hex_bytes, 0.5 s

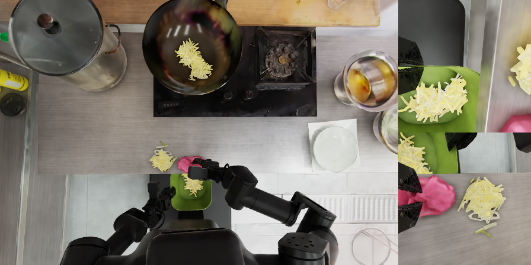R 13 1050 -143, -47 88 3, 9 1 100, 16. L -100 1175 -281, 29 93 24, 96 -29 0, 2. Camera 1095, 4 100 1, 100 -4 0

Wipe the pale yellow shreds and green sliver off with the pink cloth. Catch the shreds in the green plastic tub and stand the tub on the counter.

9B3D3A8D37D481E854FFF8275727417FB8007FDFFF
